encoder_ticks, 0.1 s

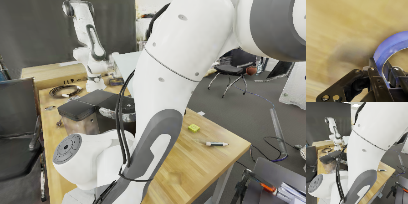R joints 26 44 6 -107 -32 141 131, 526 277 16, 6 -26 -96, 97 26 -1, 16. Camera 216 411 584, 59 -64 -49, -74 -67 -1
2340,2547,2116,828,1686,3658,3534,16

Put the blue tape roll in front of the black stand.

2336,2505,2122,788,1688,3656,3536,0
